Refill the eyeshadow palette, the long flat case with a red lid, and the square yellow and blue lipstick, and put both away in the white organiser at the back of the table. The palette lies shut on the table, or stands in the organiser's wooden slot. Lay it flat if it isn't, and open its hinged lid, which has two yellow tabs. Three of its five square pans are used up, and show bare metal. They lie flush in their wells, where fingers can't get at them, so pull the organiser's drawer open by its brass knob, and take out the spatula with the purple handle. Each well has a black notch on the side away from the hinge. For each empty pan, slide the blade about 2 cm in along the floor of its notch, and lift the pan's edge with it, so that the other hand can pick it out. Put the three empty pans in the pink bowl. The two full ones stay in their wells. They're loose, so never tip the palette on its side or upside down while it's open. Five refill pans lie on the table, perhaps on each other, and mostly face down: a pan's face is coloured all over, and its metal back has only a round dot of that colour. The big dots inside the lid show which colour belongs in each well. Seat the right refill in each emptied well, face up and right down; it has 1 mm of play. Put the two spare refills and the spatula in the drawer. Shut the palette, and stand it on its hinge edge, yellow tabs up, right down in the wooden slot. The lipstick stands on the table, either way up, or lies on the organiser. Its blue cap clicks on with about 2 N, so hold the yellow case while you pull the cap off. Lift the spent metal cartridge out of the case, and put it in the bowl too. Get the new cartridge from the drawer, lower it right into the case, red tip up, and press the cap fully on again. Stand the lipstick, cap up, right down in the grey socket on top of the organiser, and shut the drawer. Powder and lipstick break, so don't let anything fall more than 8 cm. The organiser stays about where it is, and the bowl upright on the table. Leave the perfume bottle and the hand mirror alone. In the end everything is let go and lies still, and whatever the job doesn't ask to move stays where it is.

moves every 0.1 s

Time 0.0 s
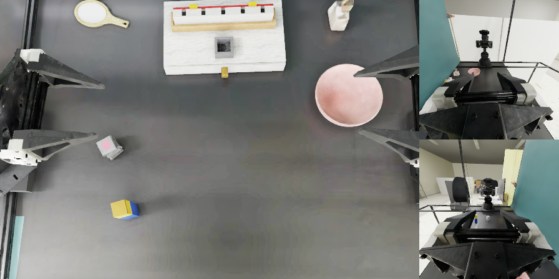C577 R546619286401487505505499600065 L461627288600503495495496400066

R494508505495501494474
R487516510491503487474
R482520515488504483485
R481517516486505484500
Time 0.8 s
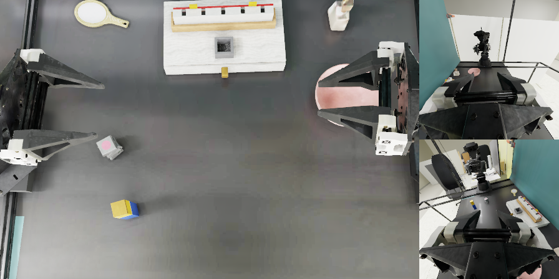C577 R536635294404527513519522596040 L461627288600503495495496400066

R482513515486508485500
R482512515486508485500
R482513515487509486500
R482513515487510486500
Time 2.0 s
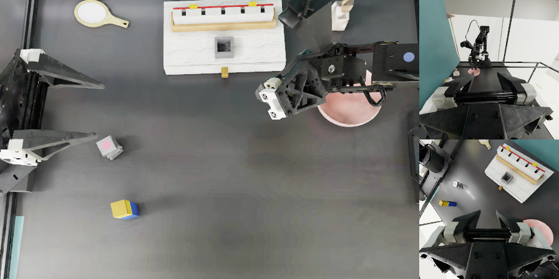C577 R520659307446581522572531562040 L461627288600503495495496400066

R481511516495516488500
R481511515497516488500
R480510515498516489500
R481511515498517490500
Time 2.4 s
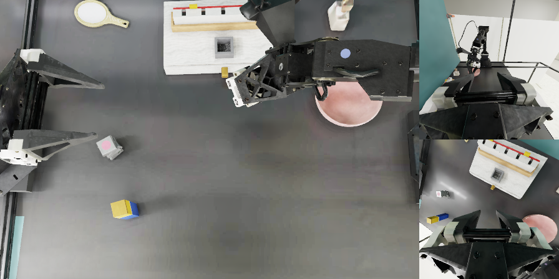C577 R515667313467590526588520543040 L461627288600503495495496400066

R480510515500518491500
R480510515501518491500
R480510514502518491500
R480509513503518492500
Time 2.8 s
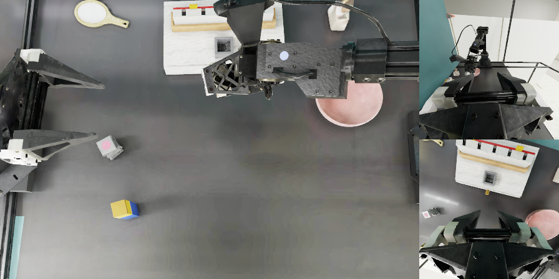C577 R510676318488594531598506521040 L461627288600503495495496400066

R482509513503516494500
R485508512503513496500
R487504511504510498500
R489500511504508500500
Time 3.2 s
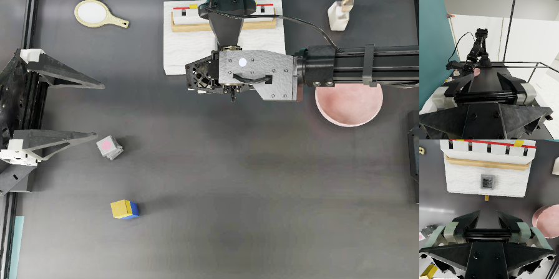C577 R506683322501594535600497506040 L461627288600503495495496400066

R492493508503505502500
R494492507502503502500
R495492506502502503500
R495493506502502503500
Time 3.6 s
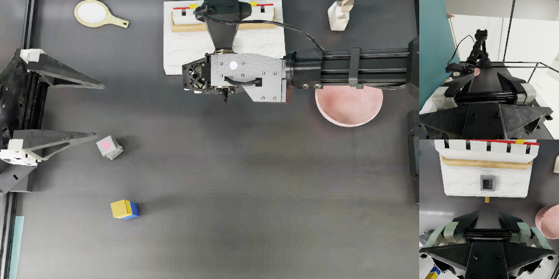C577 R505686322503593535600495503040 L461627288600503495495496400066

R495493507502502503500
R496493508502502503500
R496492509502502504500
R496490509502502504500
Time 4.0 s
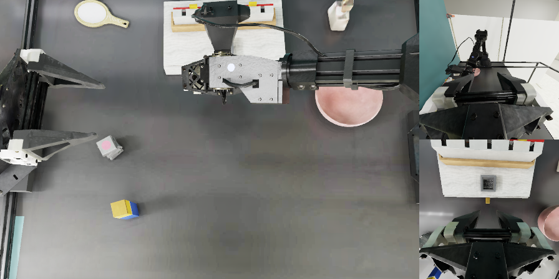C577 R505688323503593536600495502040 L461627288600503495495496400066

R497489507502501503500
R497487506501501503500
R497486506501501503500
R497486505501501503500
R496485505502501504500
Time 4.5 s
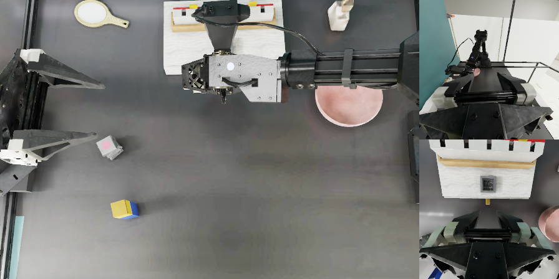C577 R505689324504593536600495502040 L461627288600503495495496400066

R497486505502501503500
R498488502501500503500
R498489502
R499493501
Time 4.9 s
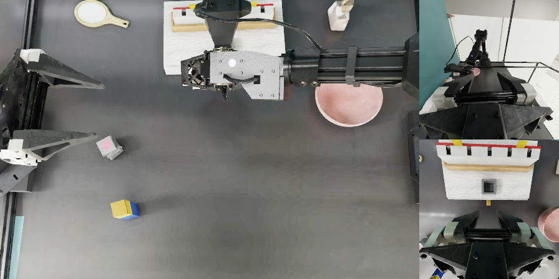C577 R504686325502593537600498501040 L461627288600503495495496400066

R500497501
hold
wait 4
R500511503
R500519507
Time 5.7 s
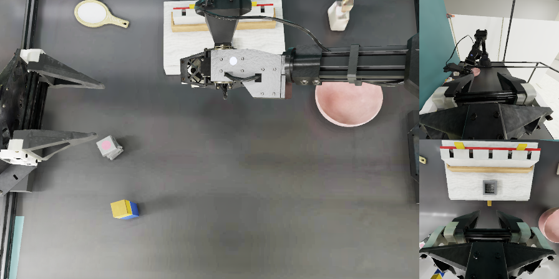C577 R503686325499593537600500502040 L461627288600503495495496400066

R501521506
R505527505
R506529504500500497500
R506529504
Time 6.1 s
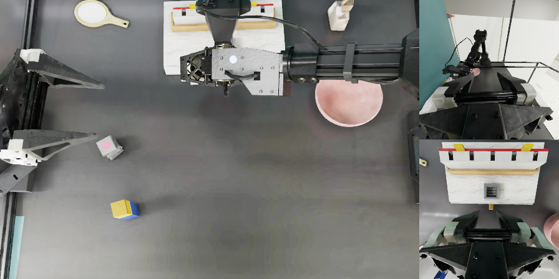C577 R502689328497593538600502502040 L461627288600503495495496400066

R507528503
R507523501499500497500
R507522500499500497500
R506521501499500497500
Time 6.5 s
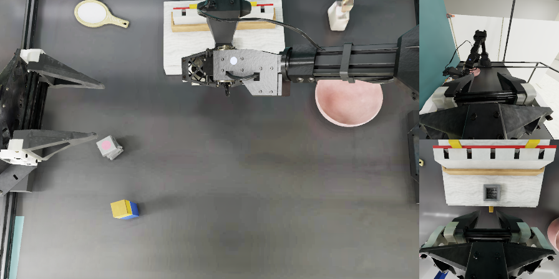C577 R502692329496593538600503502040 L461627288600503495495496400066

R507522502499501497500
R507523501499500496500
R508524501499500496500
R507521500499500496500
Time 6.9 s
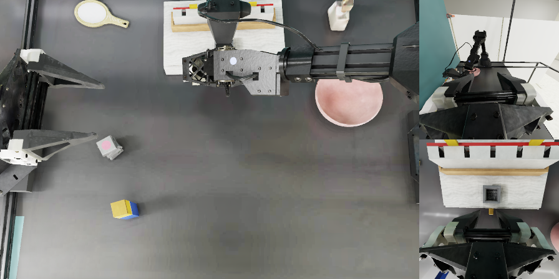C577 R502695330496593538600503502040 L461627288600503495495496400066

R508518499499500496500
R507515498499500496500
R507514498500500496500
R507515498499500496500
R507515498499501496500
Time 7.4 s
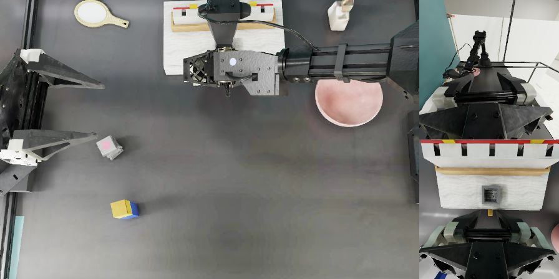C577 R503697330497593538600502502040 L461627288600503495495496400066

R506512498
R503507498
R501503498
R501502499
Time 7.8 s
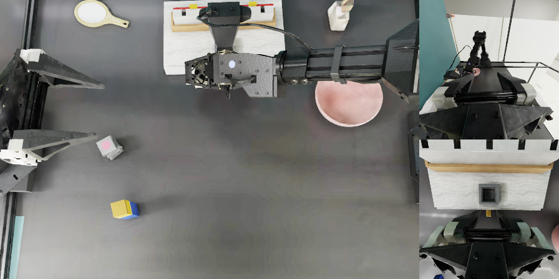C577 R504699330499593537600500502040 L461627288600503495495496400066

hold
hold
R499500499500499500467
R500499499500499501467
R500499499500499501480
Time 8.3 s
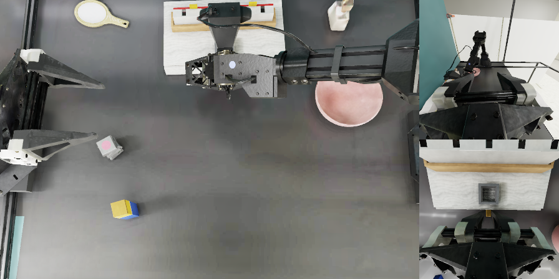C577 R504699330499593537600500502013 L461627288600503495495496400066

R500499500500500500495
R499499500500500500495
R500499499500500500495
R499499488 L503508513503496506472
R499499476 L506516526506491511472
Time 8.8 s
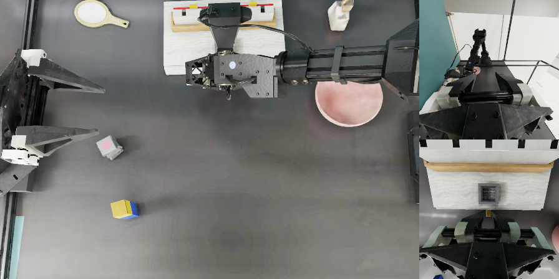C577 R504699329499593537600500501013 L462630289600508497497498400048

R499499477 L506513525506491510484
R499498471 L507512528505491511500
R500499468 L508513530505491513500
R500499473 L507510526504492510500
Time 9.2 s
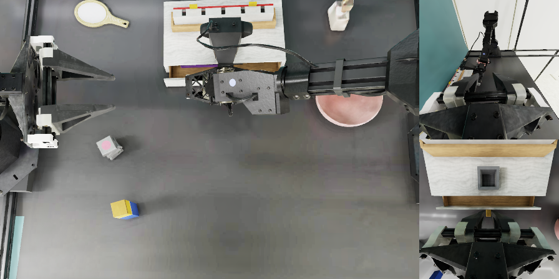C577 R504699322500593538600500501013 L464636298597523508507505400039

R500498471 L507510528505492512500
R500499470 L508513531505492515500
R499498473 L506510526504494512500
R500499472 L506510528503494512500
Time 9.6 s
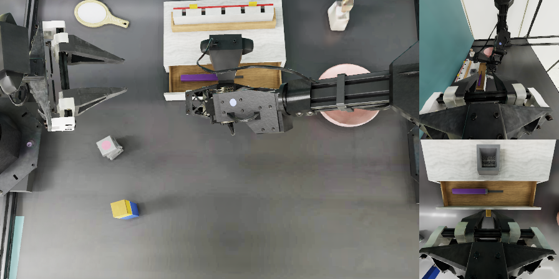C577 R504699314500593538600500500013 L466642307591538517513513402039

R500499470 L508512532502494514500
R501500473 L507510528501494512500
R500499471 L506511529499495512500
R500499470 L507512531499496514500
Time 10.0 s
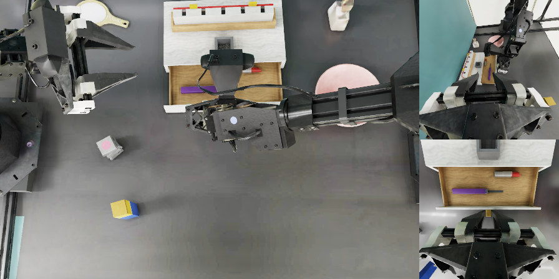C577 R504699307500593538600500500013 L468649316582553522514519403039

R500499473 L506509529498495511500
R500499474 L506511531497496512500
R500499475 L508513532497497514500
R500499477 L507511531497497512500
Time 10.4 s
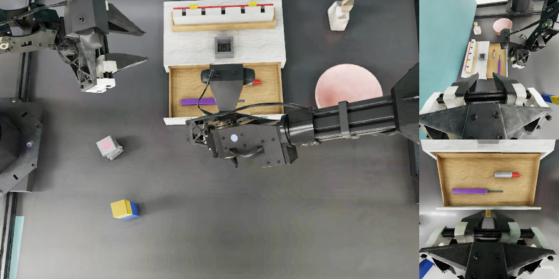C577 R505699300500592538600500500013 L470656326569568523514518403039

R500499483 L507511532496498511500
R500499489 L508512534496500512500
R499499493 L507512535495499512500
R500499493 L507512536494500511500
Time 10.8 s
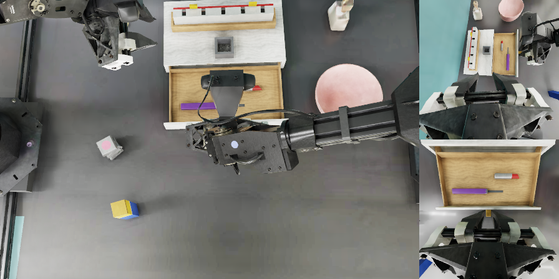C577 R505699299500592538600500500013 L473663336557580518510515402039

R500499493 L508513536493502510500
R499499493 L508513538493502509500
R500499494 L506506528495501505500
R500500495 L506505524496501504500
